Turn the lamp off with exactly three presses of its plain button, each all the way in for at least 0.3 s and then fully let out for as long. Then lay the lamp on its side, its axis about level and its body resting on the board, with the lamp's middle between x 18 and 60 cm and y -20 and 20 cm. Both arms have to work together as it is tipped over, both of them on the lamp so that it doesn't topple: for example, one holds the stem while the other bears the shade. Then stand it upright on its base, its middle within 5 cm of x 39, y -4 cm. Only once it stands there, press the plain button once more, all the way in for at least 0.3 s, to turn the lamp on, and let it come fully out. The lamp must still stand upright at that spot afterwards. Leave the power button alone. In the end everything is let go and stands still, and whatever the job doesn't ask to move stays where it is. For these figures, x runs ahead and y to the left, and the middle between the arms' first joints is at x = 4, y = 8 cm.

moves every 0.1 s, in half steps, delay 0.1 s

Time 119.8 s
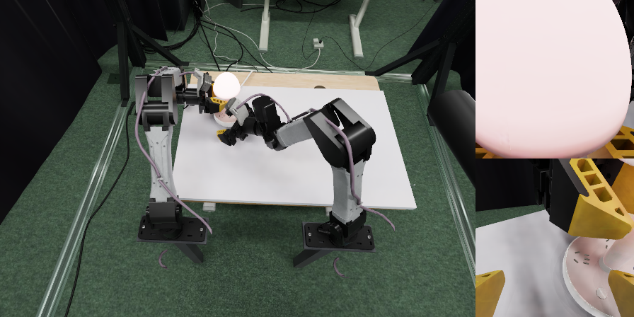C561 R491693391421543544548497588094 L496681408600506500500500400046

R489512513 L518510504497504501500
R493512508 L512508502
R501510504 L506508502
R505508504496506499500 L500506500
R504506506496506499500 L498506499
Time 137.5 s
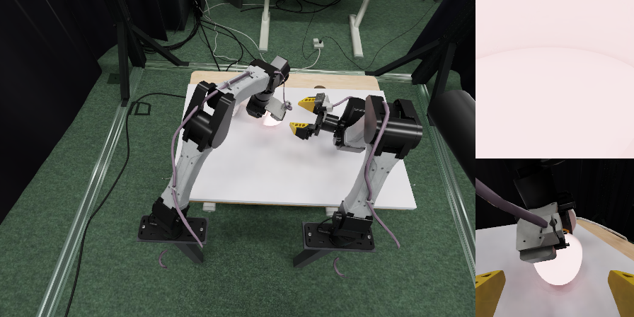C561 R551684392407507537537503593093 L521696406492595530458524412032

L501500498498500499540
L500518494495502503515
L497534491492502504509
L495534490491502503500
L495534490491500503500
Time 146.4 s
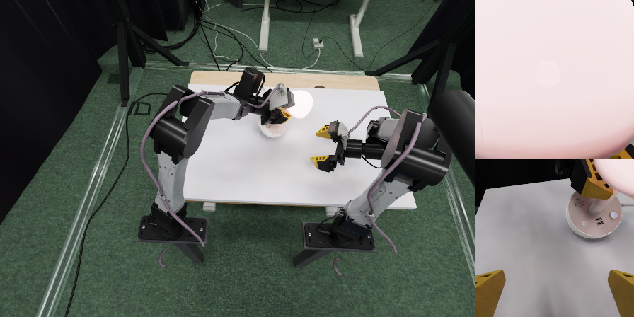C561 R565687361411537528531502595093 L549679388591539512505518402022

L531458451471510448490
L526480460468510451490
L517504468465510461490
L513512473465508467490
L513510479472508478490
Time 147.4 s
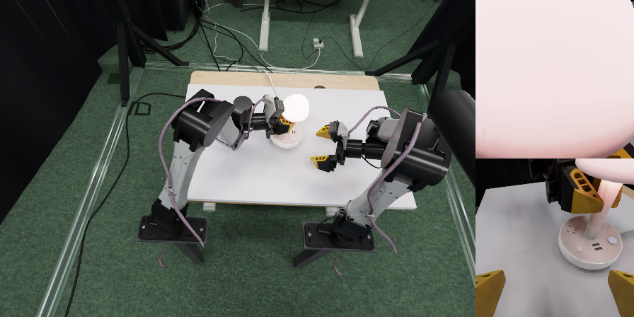C561 R565687361411537528531502595094 L552681384600501509509502400022

L515514488496506501540
L514512490496506501540
L514510490496506501540
L513494492498504499534
L515490494498504499528
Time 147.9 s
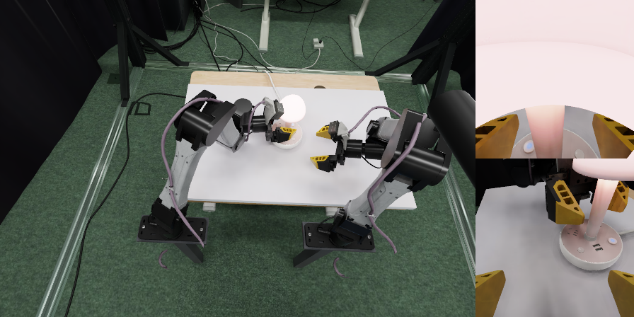C561 R565687361411537528531502595094 L552684383600502508508500400082

L513490494498504499511
L513490494
L512490496
L509488499
L495488503
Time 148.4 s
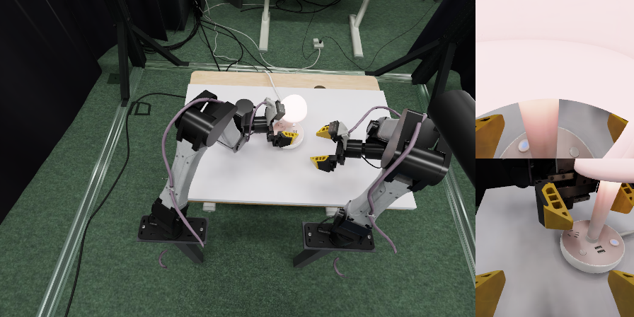C561 R565687361411537528531502595094 L553684382600502506506498400093

L484488503
L460488501
L441486499
L441486501
L442478504505496497500
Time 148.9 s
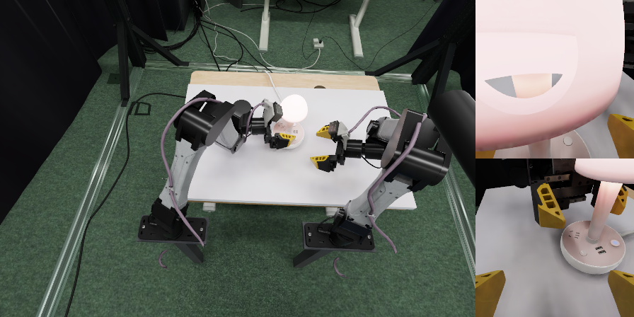C561 R565687361411537528531502595094 L550685381600503504504496400093

L448472499508498496500
L448476497506498496500
L451478500505498497500
L460480501
L466478501
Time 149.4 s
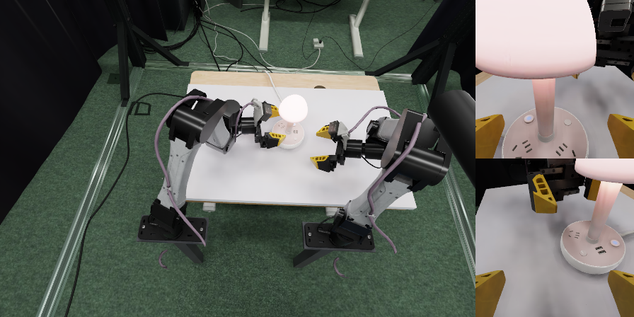C561 R565687361411537528531502595094 L542684381600502504504497400093

L466480499
L466482499
L464484500504496499500
L466480501505496497500
L470480502505496497500
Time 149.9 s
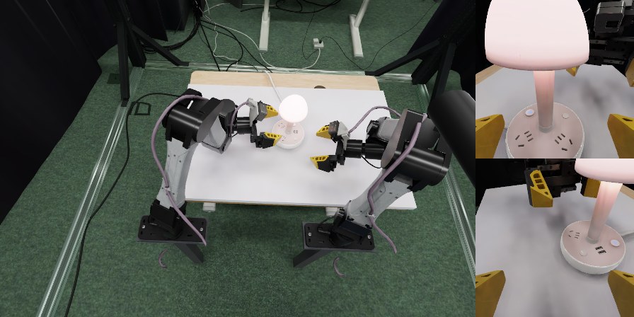C561 R565687361411537528531502595094 L538683380600502503503497400093

L476482502505496497500
L480482502505496497500
L482482502505494497500
L482484502504494499500
L482484502504494499500
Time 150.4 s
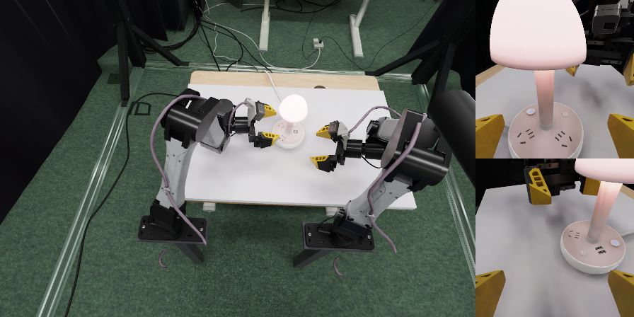C561 R565687361411537528531502595094 L537683380600502503503497400093

L485486506504496499500
L492492504
hold
hold
hold
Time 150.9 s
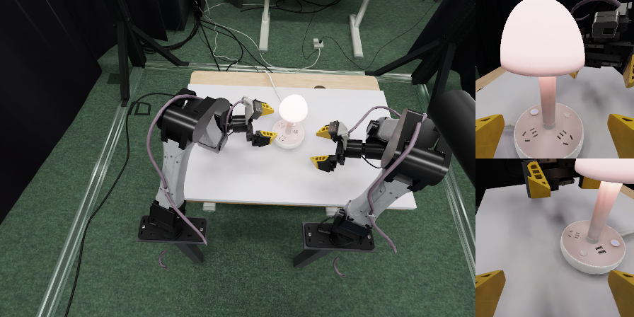C561 R565687361411537528531502595094 L535681381600501505505498400093

hold
hold
R478510508500490500500
R461520516500480500500
R462518512499482502500
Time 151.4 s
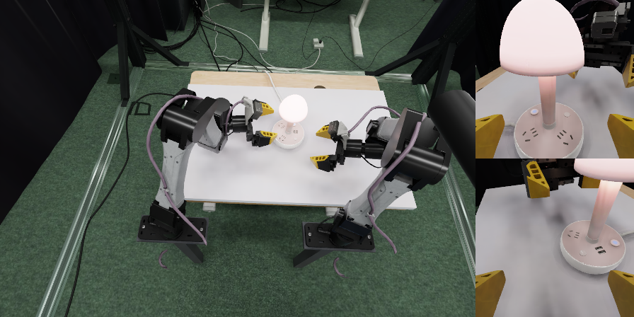C561 R563688362410537525528503596094 L535681381600501505505499400093

R461518510500482500500
R461514508502484501500
R459514509502484501500
R462514506499486502500
R473508504499490502500
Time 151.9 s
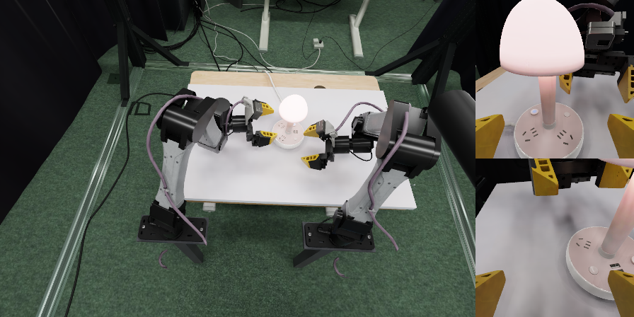C561 R556692364408537514516502599094 L535681381600501505505499400093

R478504503499492502500
R478504503500492500500
R475504504502492501500
R476506502499492502500
R477506501499492502500
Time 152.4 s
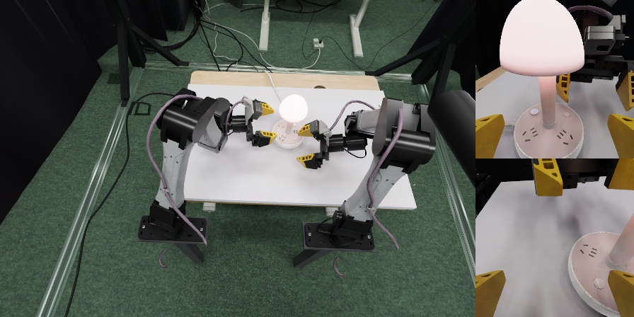C561 R553693365408537510512502599094 L535681381600502505505499400093

R477506501499494502500
R481502500
R487500500
R491500497
R490500499
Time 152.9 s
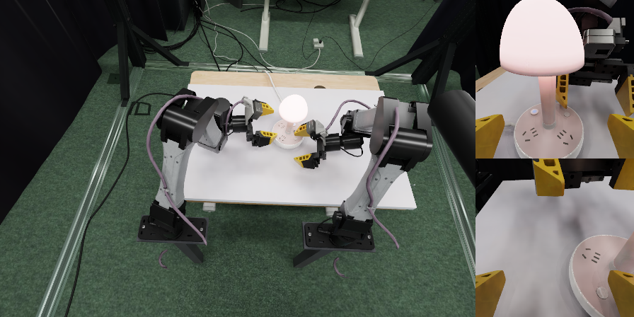C561 R551694365408538508510502600094 L535681381600502505505499400093

R491500497
R491500497
R492500497
R494500498
R497500497
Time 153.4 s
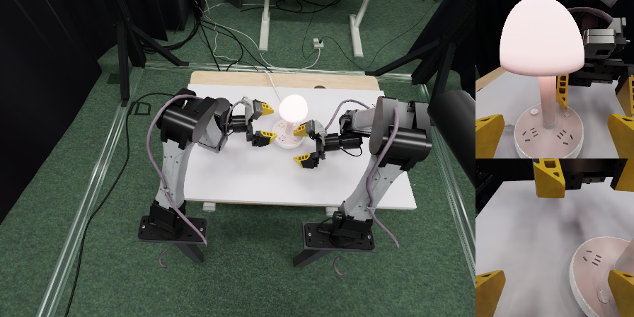C561 R550694365407537508509502600094 L535681381600502505505499400093

hold
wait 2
R504514495499498491500
R510526491497496484500
R517542487495494471500
R526556486494492460500
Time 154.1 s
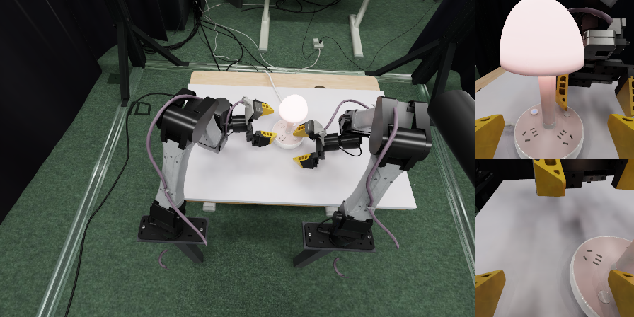C561 R550695365408539507509502600094 L535681381600502505505499400093

R523546489496492467500
R516532491497496478500
R513522494497496484500
R511520493498496487500
R511520493498496487500
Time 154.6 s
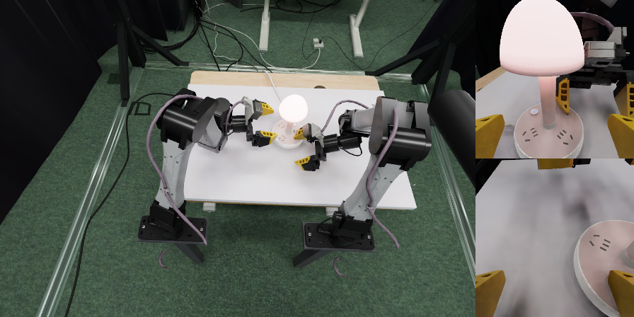C561 R552699364412547505507502600094 L535681381600502505505499400093

R513520494498498487500
R501496498497502503500
R487472502497504520500
R505458504500512519500
R527448503501520517500
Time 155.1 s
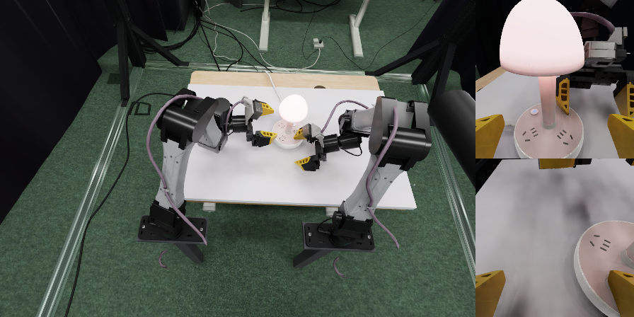C561 R552698364411546504506503600094 L535681381600502505505499400093

R552430501504532514500
R573410503509540511500
R575404502509542511500
R573408503509540511500
R544436502509526511500
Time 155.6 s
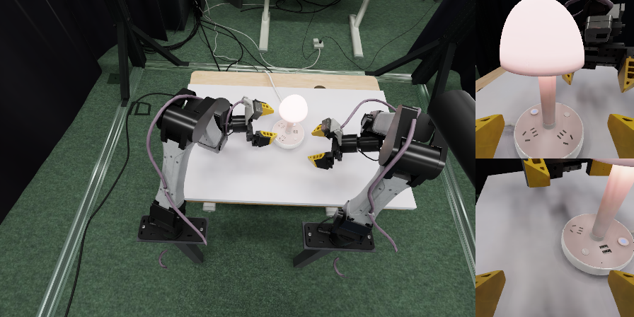C561 R566687363414545524530505595094 L535681381600502505505499400093

R518454504511514510500
R502466507509506510500
R500468506509506510500
R500468506512506508500
R500468506512504508500
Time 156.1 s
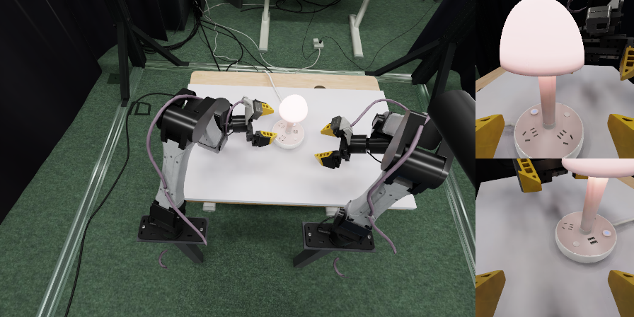C561 R568685363415545528534505594094 L535681381600502505505499400093

R500472506508504507500
R499482504504502506500
R499490502
R501494503
hold
